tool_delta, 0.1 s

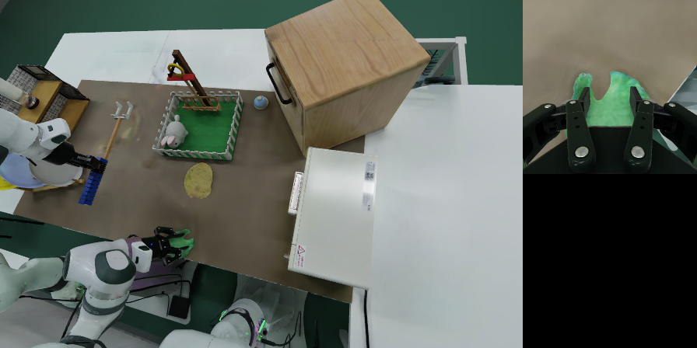R -451 790 31, 40 90 20, 46 -1 -89, 50. L -694 585 273, 0 100 0, 99 0 -16, 21. Camera 810, -17 93 34, 98 18 0

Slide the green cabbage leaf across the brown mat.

R487496498502498497499 L500500500500500500479
